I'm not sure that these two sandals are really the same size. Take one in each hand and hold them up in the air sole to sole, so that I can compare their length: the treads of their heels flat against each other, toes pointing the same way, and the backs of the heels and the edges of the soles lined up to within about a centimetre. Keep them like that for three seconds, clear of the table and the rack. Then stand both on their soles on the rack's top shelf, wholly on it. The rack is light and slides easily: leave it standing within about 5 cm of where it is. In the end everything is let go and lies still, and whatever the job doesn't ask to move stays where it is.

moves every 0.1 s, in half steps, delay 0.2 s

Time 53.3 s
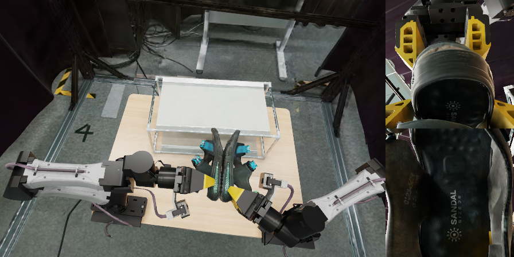C558 R531647297420484558505594532058 L521650301600499491504593537063

R494502498 L508506497
R494502496 L508506497
R494502496 L508506495
R494502496 L508506495
R494504496 L508506495
R494504496 L508506495
R494502496 L508506495
R494502496 L508506495
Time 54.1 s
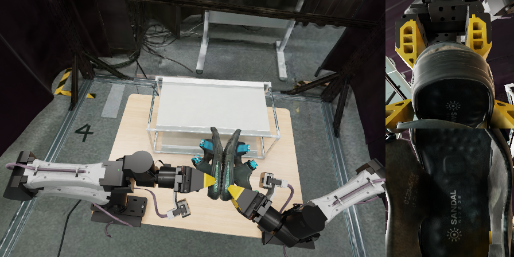C558 R531646298421484559505595532058 L521649302600499492504593537063

R494502496 L508506495
R494502496 L508506495
R494502496 L508506495
R494502496 L508506495
R494502496 L508506495
R494502496 L508506495
R494502496 L508506495
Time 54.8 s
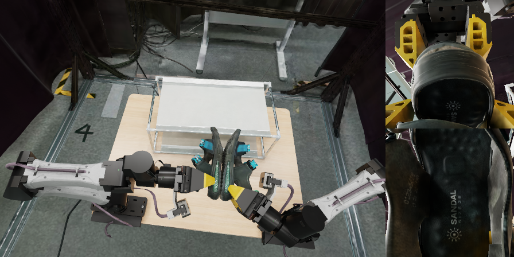C558 R531646298421484559505595532058 L521649302600499492504593537063

R494502496 L508506495
R494502496 L508506495
R494502496 L508506495
R494502496 L508506495
